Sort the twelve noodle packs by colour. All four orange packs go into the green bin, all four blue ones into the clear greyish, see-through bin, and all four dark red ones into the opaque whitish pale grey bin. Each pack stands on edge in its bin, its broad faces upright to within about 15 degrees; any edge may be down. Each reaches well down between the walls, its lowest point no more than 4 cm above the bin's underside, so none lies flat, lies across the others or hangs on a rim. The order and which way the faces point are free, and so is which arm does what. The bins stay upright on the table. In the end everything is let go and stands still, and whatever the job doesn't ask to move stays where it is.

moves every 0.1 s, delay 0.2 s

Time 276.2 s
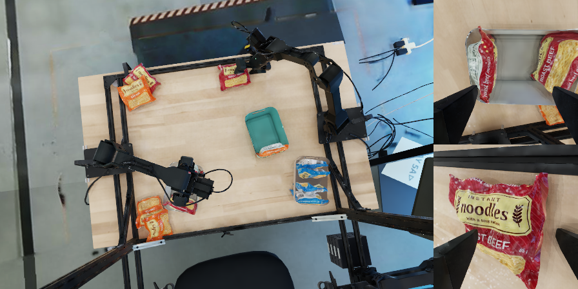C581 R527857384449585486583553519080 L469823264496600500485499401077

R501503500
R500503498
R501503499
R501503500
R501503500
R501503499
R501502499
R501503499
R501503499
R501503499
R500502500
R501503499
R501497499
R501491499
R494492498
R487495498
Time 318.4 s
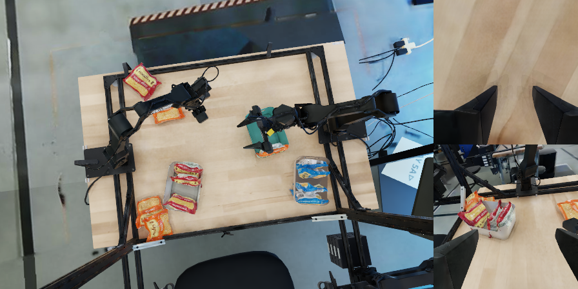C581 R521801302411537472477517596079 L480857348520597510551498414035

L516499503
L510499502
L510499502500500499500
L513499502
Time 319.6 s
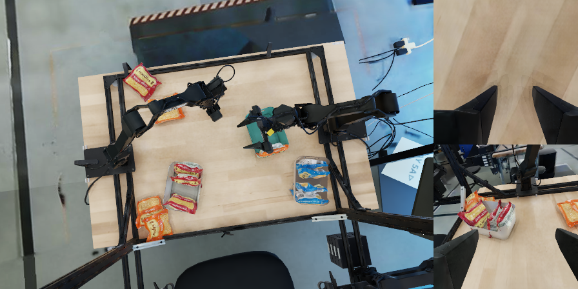C581 R521801302411537472477517596079 L495858350523597512551498414035

L511499502
L511499502
L508499502500499499500
L507500501
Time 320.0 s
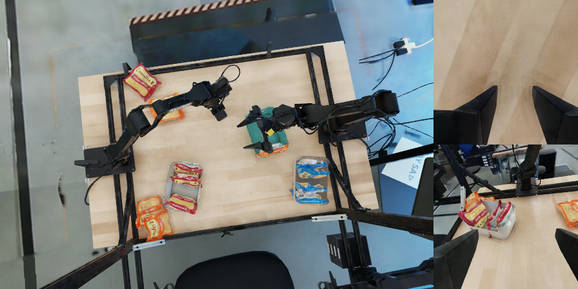C581 R521801302411537472477517596079 L500858351523597512550499414035

L507500501
L507499502
L506499500
L506498501501500499500
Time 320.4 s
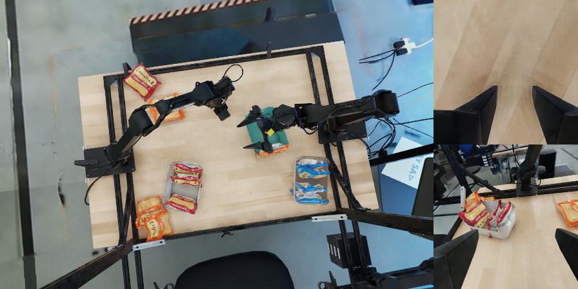C581 R521801302411537472477517596079 L503858351524596512551498414035

L505499502
L505500502
L505499502
L506499501
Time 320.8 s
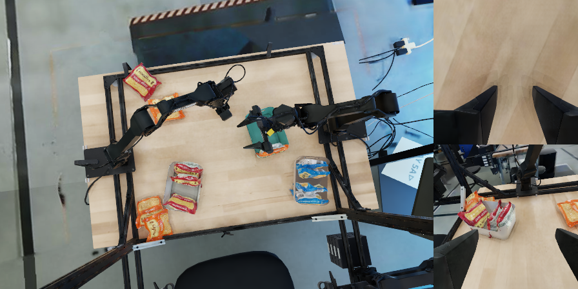C581 R521801302411537472477517596079 L505858351524596513551499414035

L506499501
L505499501
L505498501
L505499500
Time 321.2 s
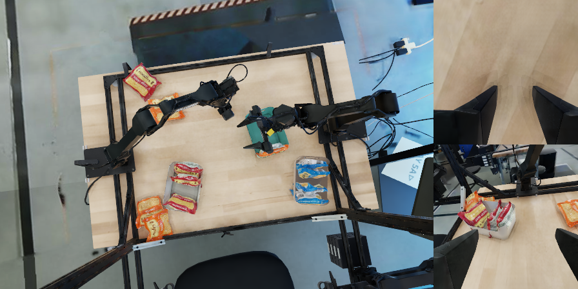C581 R521801302411537472477517596079 L507858352524596513551499414035

L505499501
L504499501
L502499501
hold
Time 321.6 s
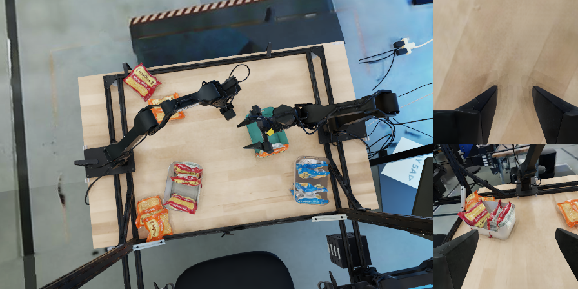C581 R521801302411537472477517596079 L509858352524596513551499414035

hold
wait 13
L494498502
L479491507
L458484512500500503500
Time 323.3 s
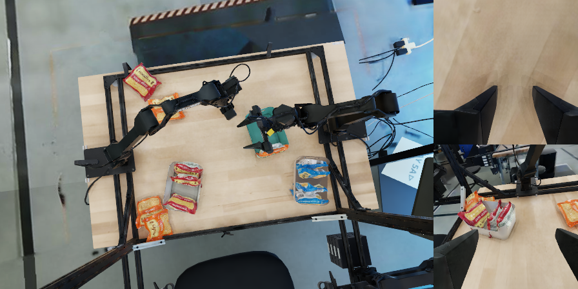C581 R521801302411537472477517596079 L509858352524596513551499414035

L439479514499500504500
L424476510498501505500
L415478503498501505500
L413481494497500505500
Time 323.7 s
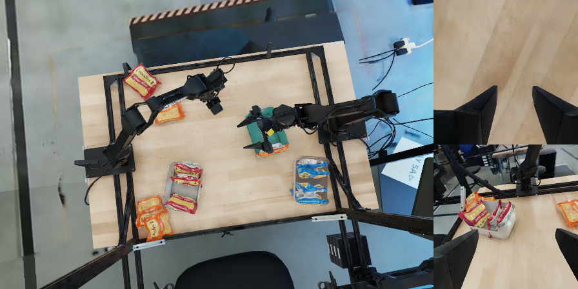C581 R521801302411537472477517596079 L490851357520597512552500414035

L416487486497500504500
L424492479497500503500
L437497477497501503500
L453500479497501502500
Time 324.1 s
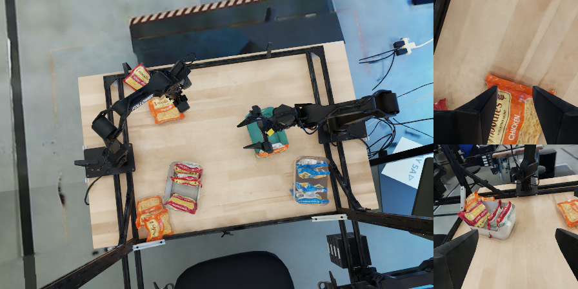C581 R521801302411537472477517596079 L457843354515599508552499414035

L472501486
L490500494
L499500498
hold
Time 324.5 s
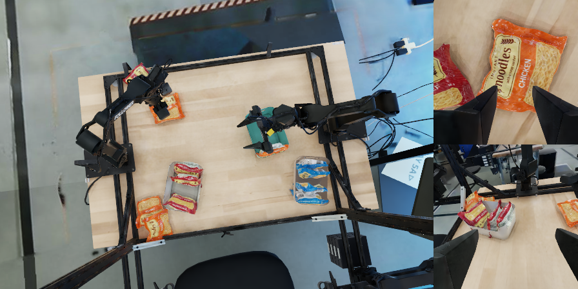C581 R521801302411537472477517596079 L440843347513599505551498414035

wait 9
L501505499
L501511498
L501513497
L501513497
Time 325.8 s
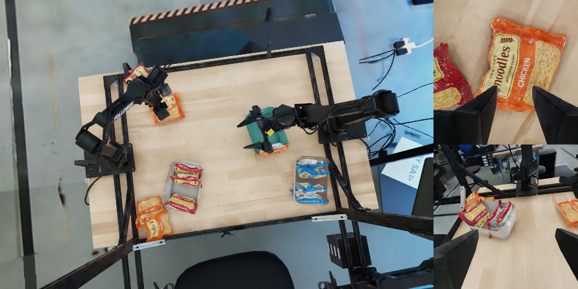C581 R521801302411537472477517596079 L440844346514599505551498414035

L501511498
L501509498
L500509498
L501508499
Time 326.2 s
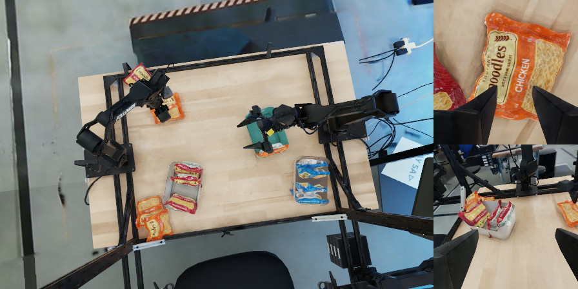C581 R521801302411537472477517596079 L441848345514599505550498414035

L501508498
L500507498
L500506499
L500506499
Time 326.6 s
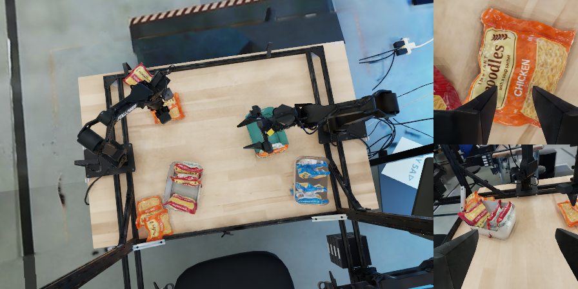C581 R521801302411537472477517596079 L441851345514599505550498414035

L501505499
L500505499
L500504499
L500504499
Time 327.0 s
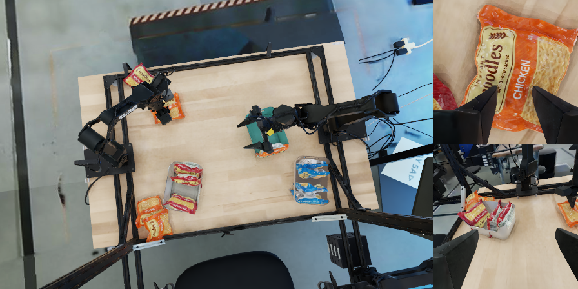C581 R521801302411537472477517596079 L441853344514599505551498414035

L500505500
L500506500
L499504500
L499504500
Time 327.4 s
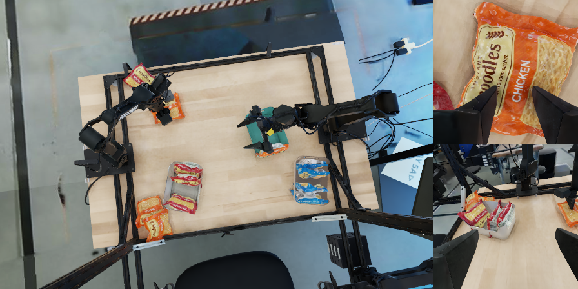C581 R521801302411537472477517596079 L442855344514599505550498414035

L500505500
L499506499
L499506499
L499504499
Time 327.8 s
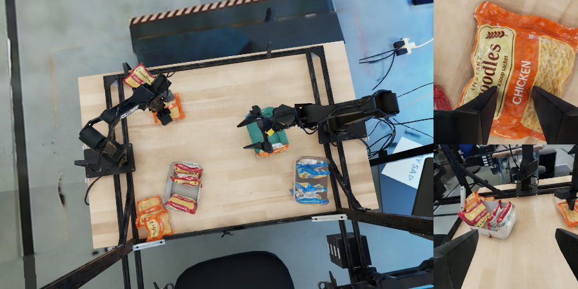C581 R521801302411537472477517596079 L442856344514599506551498414035

L499504498
L498504498
L498504498
L498504498
L498504498
L499504497
L499504498
L498504498
L498504498
L498504498
L498504498
L498504497
L498504498
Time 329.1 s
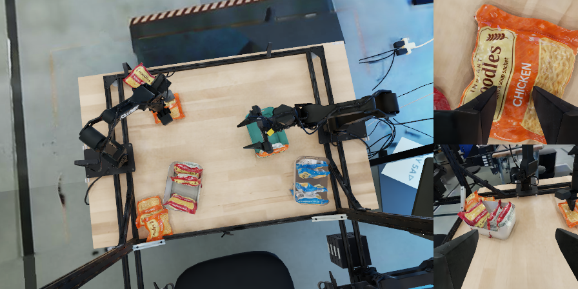C581 R521801302411537472477517596079 L442856345515599506551498414035

L498504498
L504505499
L510506499
L509505499
L509504499499500500500
L511504500
L513505499499500500500
